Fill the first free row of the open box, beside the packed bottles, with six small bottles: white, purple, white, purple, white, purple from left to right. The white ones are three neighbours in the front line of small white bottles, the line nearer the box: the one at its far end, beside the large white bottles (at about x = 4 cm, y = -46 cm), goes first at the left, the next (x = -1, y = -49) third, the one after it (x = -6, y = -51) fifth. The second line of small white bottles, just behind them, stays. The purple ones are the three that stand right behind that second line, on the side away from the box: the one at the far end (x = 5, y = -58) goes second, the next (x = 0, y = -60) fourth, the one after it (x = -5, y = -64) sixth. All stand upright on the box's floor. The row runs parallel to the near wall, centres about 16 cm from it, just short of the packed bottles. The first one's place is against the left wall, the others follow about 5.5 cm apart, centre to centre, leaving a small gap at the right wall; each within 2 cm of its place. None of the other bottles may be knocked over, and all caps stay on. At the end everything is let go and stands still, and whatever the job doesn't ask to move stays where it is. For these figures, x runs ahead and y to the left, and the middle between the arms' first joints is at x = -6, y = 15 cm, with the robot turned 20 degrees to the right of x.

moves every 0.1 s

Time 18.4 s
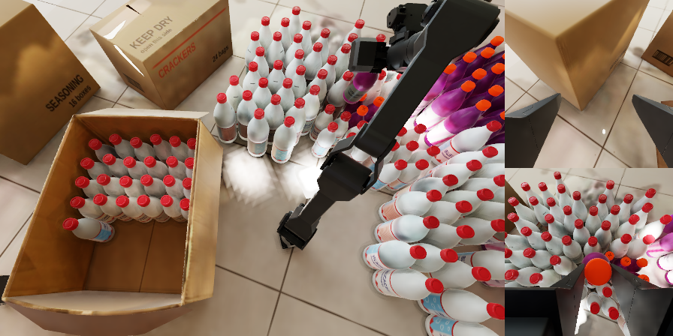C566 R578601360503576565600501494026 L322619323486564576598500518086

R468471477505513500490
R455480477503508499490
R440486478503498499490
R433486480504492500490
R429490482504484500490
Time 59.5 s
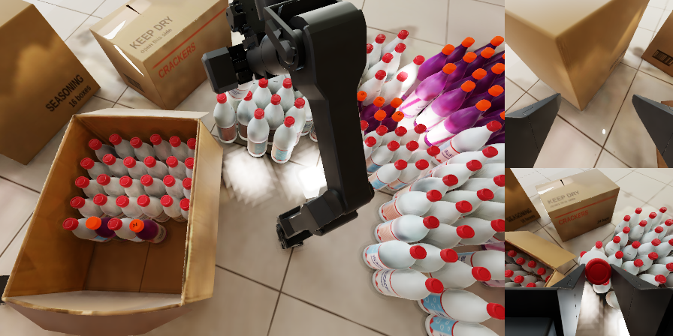C566 R498585343465567566588499547025 L322619323486564576598500518086

R436487464504472503490
R440493457502472501490
R443496452501472500490
R450506447499473498490
R457512443498473497490
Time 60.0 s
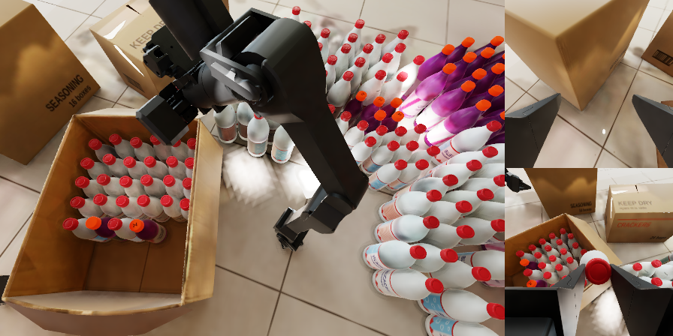C566 R468584319439567542556499583025 L322619323486564576598500518086

R464519439497473495490
R470521436497473494490
R476526435497473492490
R482528434497474490490
R487535441498477488490
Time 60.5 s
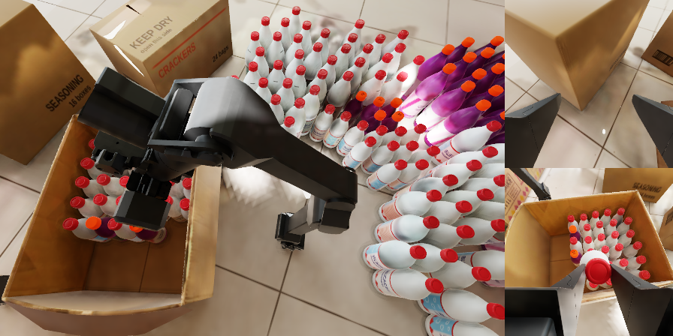C566 R455598287438578508513499599025 L322619323486564576598500518086

R491540449499480487490
R490554466500487486490
R489561477500493488490
R489562490500498491490
R490556497500501493490
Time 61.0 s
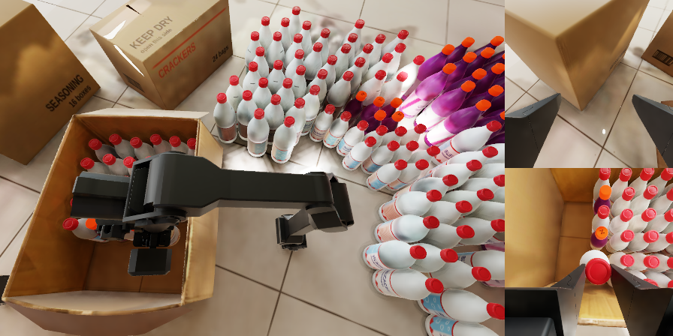C566 R450626273455589498496500600025 L322619323486564576598500518086

R491544501500502496490
R493537501500502497490
R494526502
R496518502500501499490
R498508501
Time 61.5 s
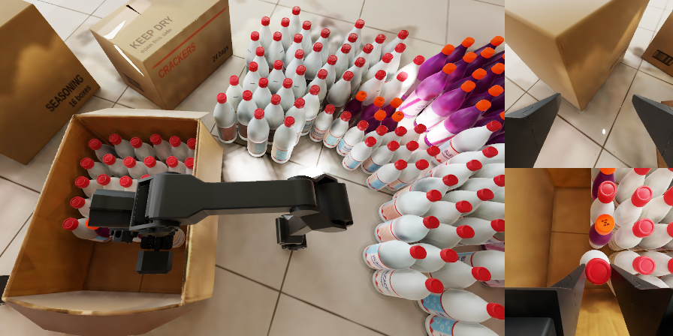C566 R448641273459591500498500600025 L322619323486564576598500518086

hold
hold
hold
R500503500
R498506500
R496512504
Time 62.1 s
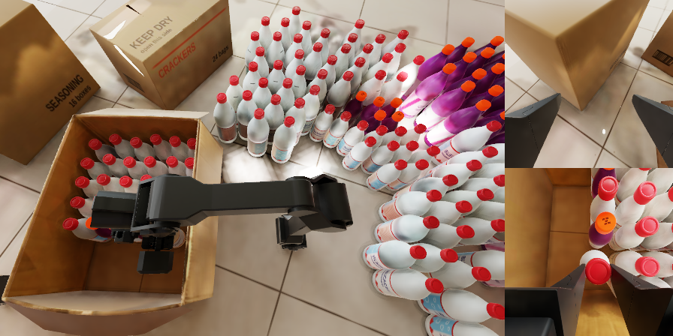C566 R447643273459591500498500600025 L322619323486564576598500518086

R493516508
R493514508
R494510507
R496507504
R497506503
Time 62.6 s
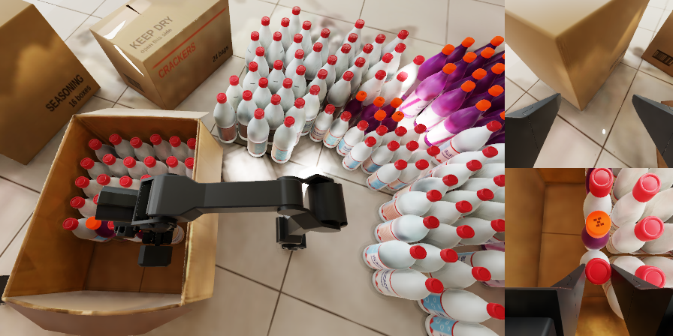C566 R445649277459591500499500600025 L322619323486564576598500518086

R499503502
R499502501
R500500500
hold
hold
R500500500500500500519
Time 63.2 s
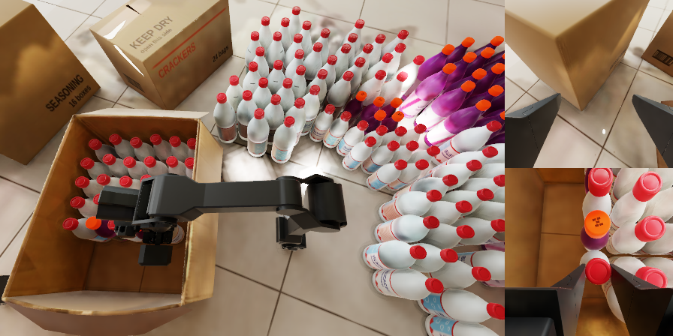C566 R445650277459591500499500600026 L322619323486564576598500518086

R500500500500500500519
R500500500500500500514
hold
hold
hold
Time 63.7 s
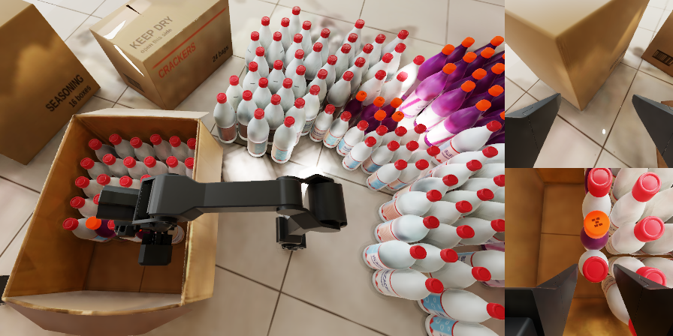C566 R445649277458591500499500600043 L322619323486564576598500518086

hold
R502495501
R504489504
R509477510500503500500
R512467515500505500500
R519457527500510500500
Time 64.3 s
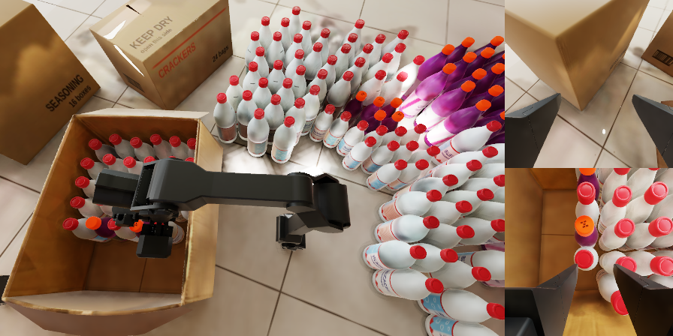C566 R448639282458591502504500600043 L322619323486564576598500518086

R523452536500513501500
R529453544500517501500
R533457548500519501500
R541471550500523500500
R546482551501526500500
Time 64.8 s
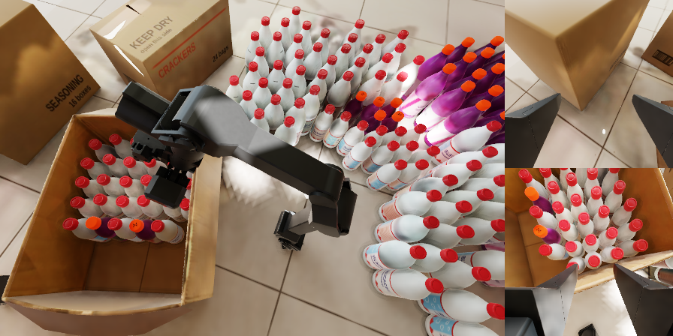C566 R465619305460590516536500593043 L322619323486564576598500518086

R552495550500529500500
R554501549500531500500
R557505547499532499500
R559506545499533499500
R562508541498533498500
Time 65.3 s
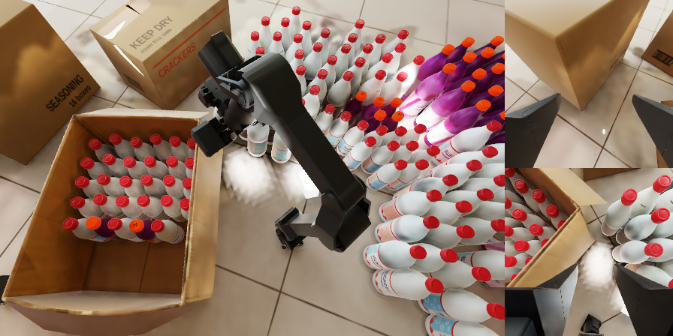C566 R494620329475591533580500561043 L322619323486564576598500518086

R564508536497534498500
R567507530497534499500
R569509525496533499500
R570510520496532499500
R571510518496532500500
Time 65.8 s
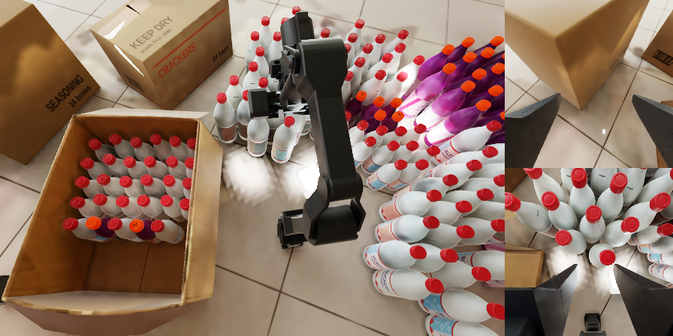C566 R529624342498593536600500507043 L322619323486564576598500518086

R571511516496531500500
R571511516496530500500
R570511515496527501500
R571512515496526501500
R571513514496523502500
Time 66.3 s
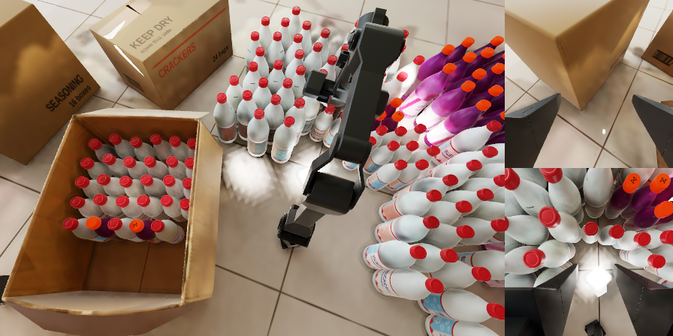C566 R565630349513596526591499459043 L322619323486564576598500518086

R571513515497521502500
R570514514498519501500
R568515514498517501500
R558514511499514501500
R549512510499511501500
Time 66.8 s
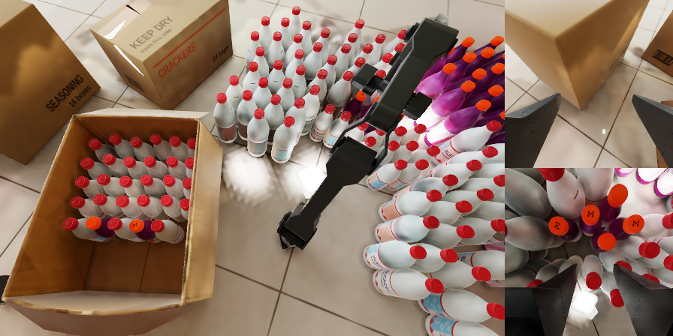C566 R598638355517597519575499434043 L322619323486564576598500518086

R532508507499507501500
R521505504500504500500
R509502501
R503501501
R501501500
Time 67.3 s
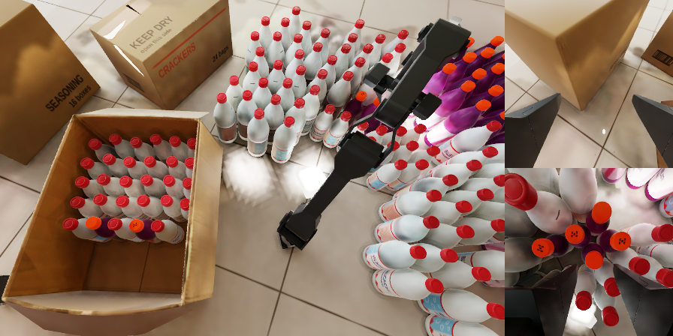C566 R605640357518597518572499431043 L322619323486564576598500518086

hold
hold
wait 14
R500504501499500501500
R499508500497500503500
R501516501496501504500
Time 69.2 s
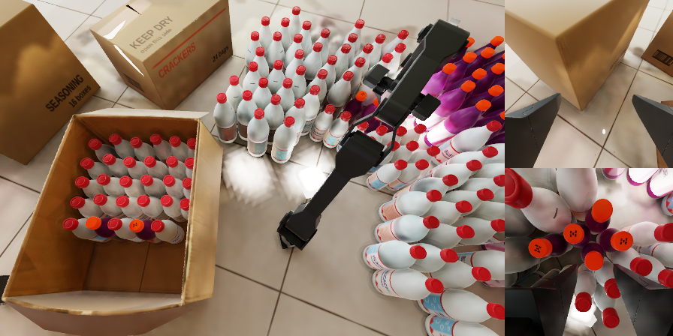C566 R605642357516598515572499431043 L322619323486564576598500518086

R501523501495500505500
R501522500496500505500
R500519500497500504500
R501514501498500502500
R501511501
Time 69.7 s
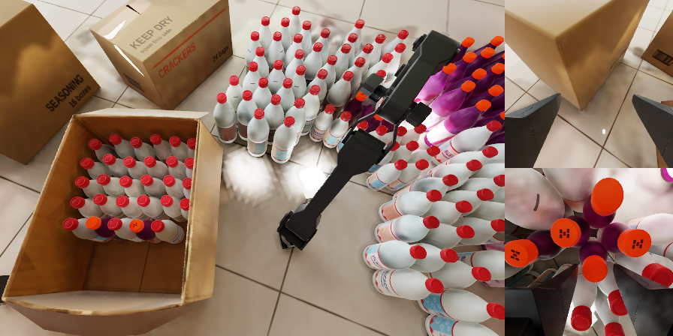C566 R605650357510599509572499430043 L322619323486564576598500518086

R500506500
hold
R500499501500500501469
R500499501500500501469
R500500500500500500483
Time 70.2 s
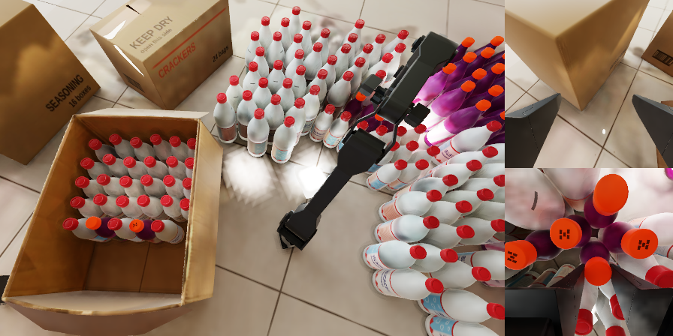C566 R605652357509599509572499430026 L322619323486564576598500518086

R500501500500500500487
R500500500500500500487
R500500500500500500487
hold
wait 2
R499495498501500499490
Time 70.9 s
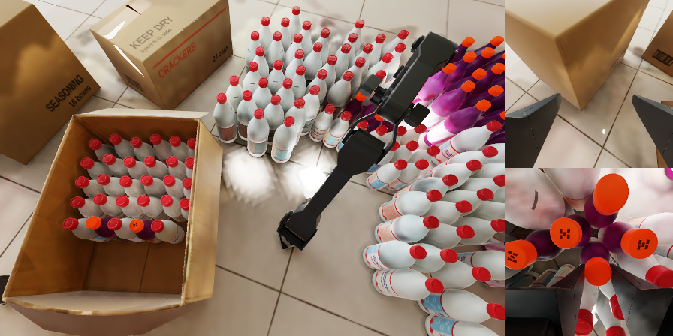C566 R605652357509599509572499430026 L322619323486564576598500518086

R497488497502500498490
R492478495504499496490
R490470494505499495490
R488464492507499493490
R487461491508499493490
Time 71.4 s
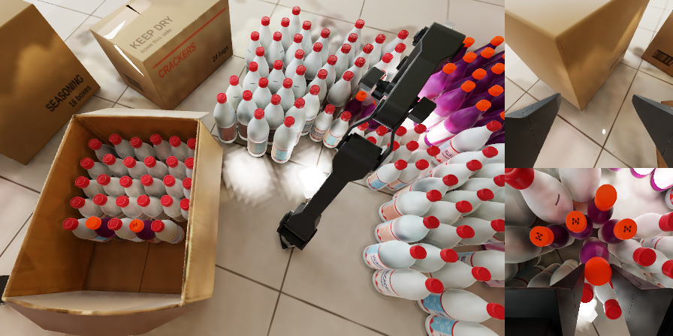C566 R601639354516597517573500431026 L322619323486564576598500518086

R482450489510497490490
R477440488512497488490
R472436488514495487490
R469437491515494487490
R459450493513489489490
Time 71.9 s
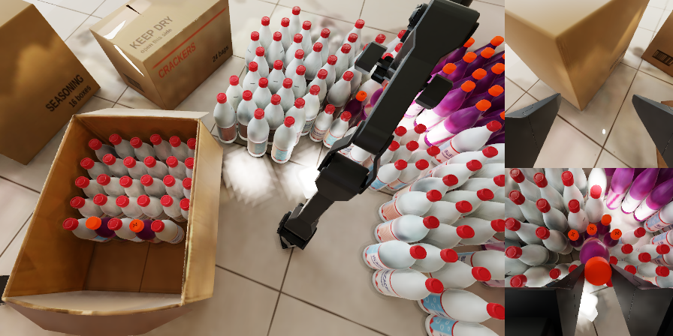C566 R588611350532586539578500437026 L322619323486564576598500518086

R450461495510486492490
R440471494508482495490
R434473492509480495490
R430476491509476496490
R429479491509474497490
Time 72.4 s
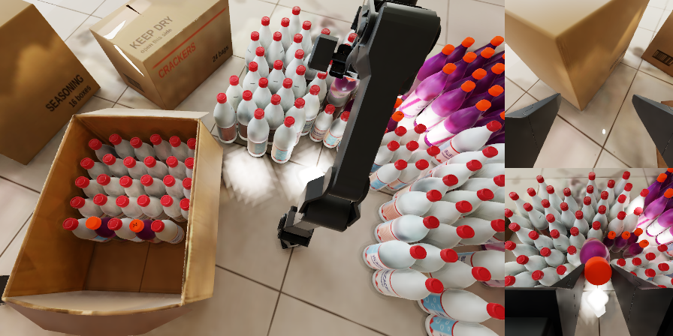C566 R557596347521576561595499468026 L322619323486564576598500518086

R428486493506472498490
R427492493504470499490
R426495490503468500490
R426495486502468500490
R429491480503468500490
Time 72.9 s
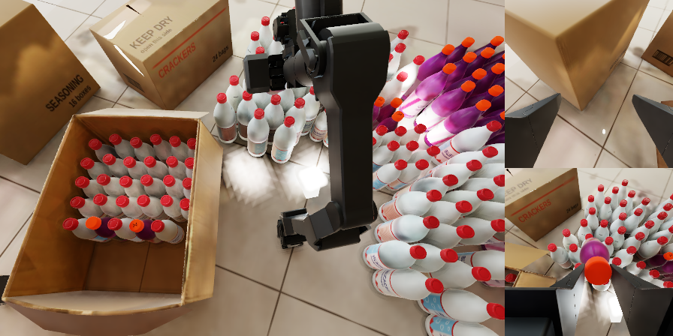C566 R519593343486573567598500521026 L322619323486564576598500518086

R430488475505468501490
R434485468505468503490
R436483464505468503490
R440488458503468503490
R442496453502467501490
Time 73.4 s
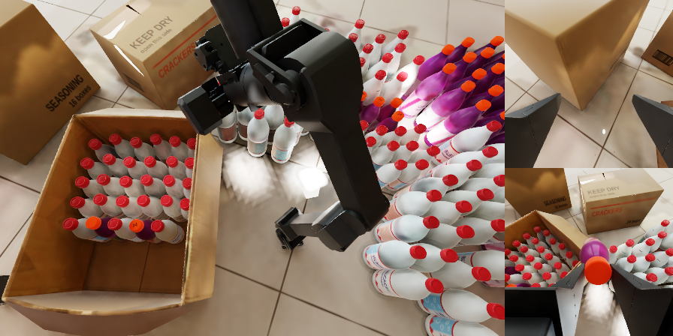C566 R485587326449568553571500570026 L322619323486564576598500518086

R449508449499468498490
R453516445497468495490
R460520441497469493490
R464520439497469493490
R469518436498469494490
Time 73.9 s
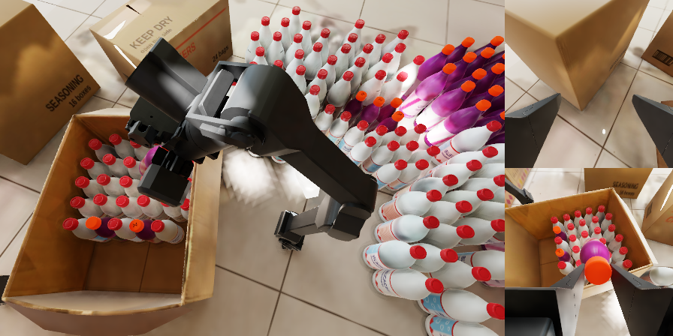C566 R463596296436575516524500597026 L322619323486564576598500518086

R472516434499469494490
R478517434500471493490
R482517437500473493490
R490529449501480489490
R496538461502486486490
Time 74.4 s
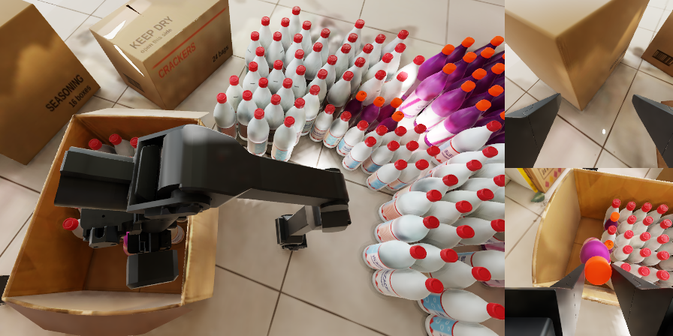C566 R453608266448585489479500598026 L322619323486564576598500518086

R502554475504494481490
R506564486505500477490
R505562500504507477490
R501555511504512479490
R499543515503513483490
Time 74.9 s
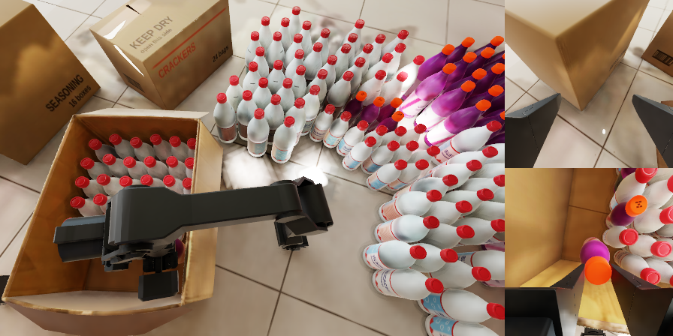C566 R456636264482598498487500599026 L322619323486564576598500518086

R497535515502512486490
R497524512500509490490
R498517508500506493490
R499508504500503497490
R500502500
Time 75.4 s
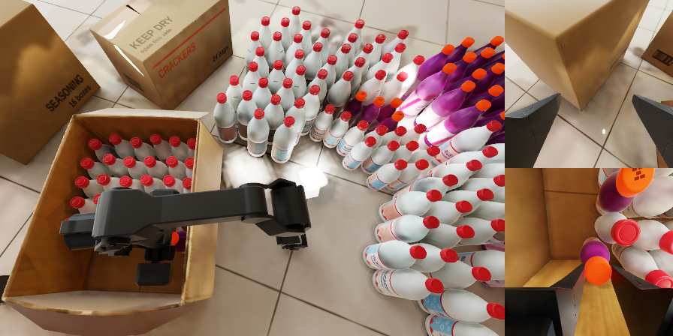C566 R456646269496600501499499600026 L322619323486564576598500518086

hold
hold
R500502502
R501504504
R502506510
R504506515
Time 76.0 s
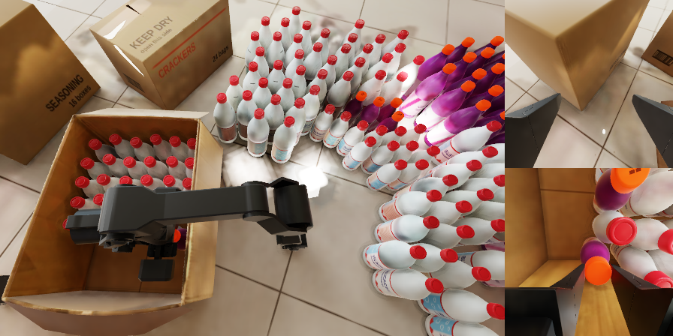C566 R456648271496600501499499600026 L322619323486564576598500518086

R503505515
R503503512
R502503507
R501504505
R500503502
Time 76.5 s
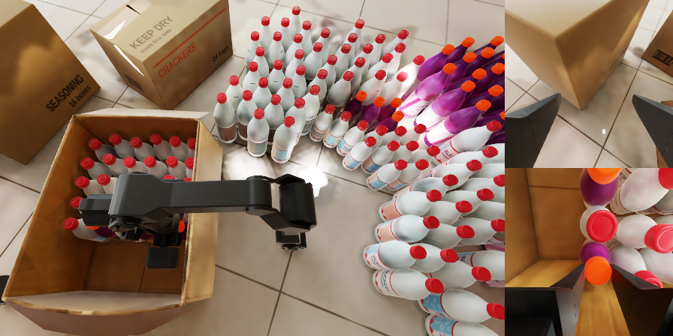C566 R458650276496600500499500600026 L322619323486564576598500518086

hold
hold
hold
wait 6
R500500501500500500518
R500500500500499500518
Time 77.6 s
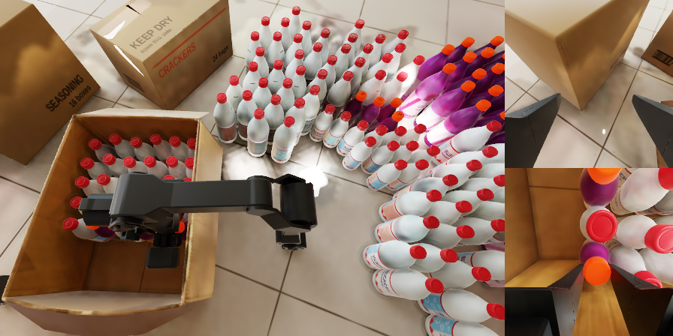C566 R457650276495600500499500600037 L322619323486564576598500518086

R499500500500500500514
hold
hold
hold
hold
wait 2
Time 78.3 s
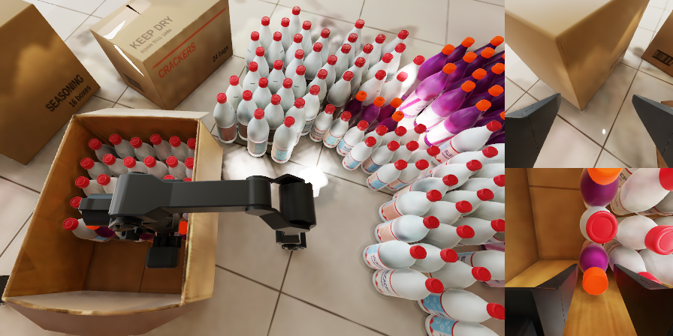C566 R457650276496600500499500600043 L322619323486564576598500518086

hold
hold
R499493501500500503500
R498488501500500505500
R494474501500500510500
R492464501500500513500
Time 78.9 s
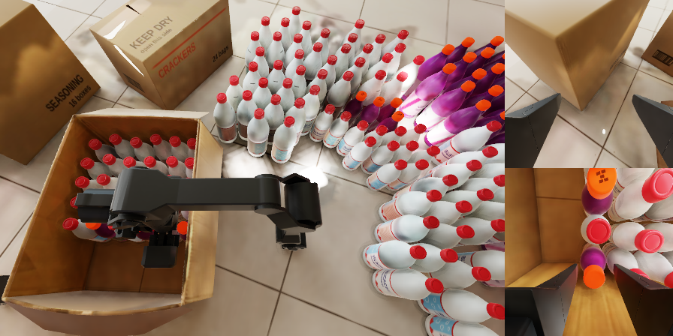C566 R455644276486599500499500600043 L322619323486564576598500518086

R490448501500500518500
R488439502500500522500
R488441501500500522500
R490449501500500519500
R493465501500500513500
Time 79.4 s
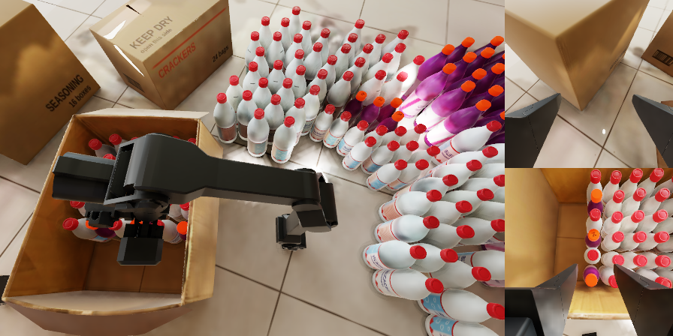C566 R449617276455589500499500600043 L322619323486564576598500518086

R496478500500500508500
R498491500500500503500
R499497500
hold
hold
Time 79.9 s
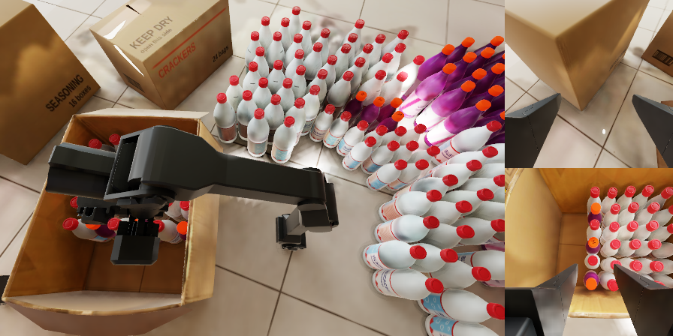C566 R448613276451587500499500600043 L322619323486564576598500518086

hold
hold
hold
hold
hold
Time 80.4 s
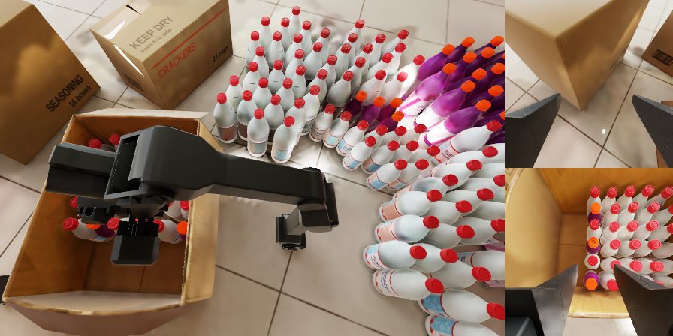C566 R448613276451587500499500600043 L322619323486564576598500518086

hold
hold
hold
hold
hold
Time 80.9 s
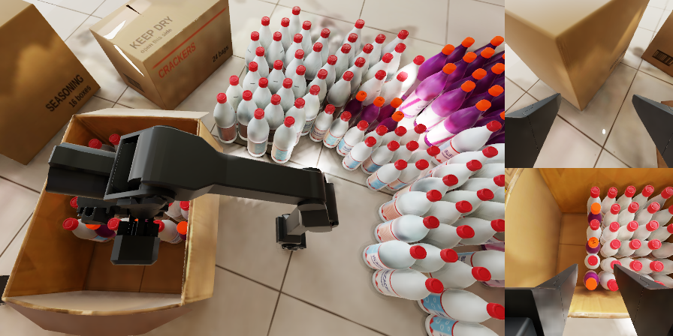C566 R448613276451587500499500600043 L322619323486564576598500518086

done
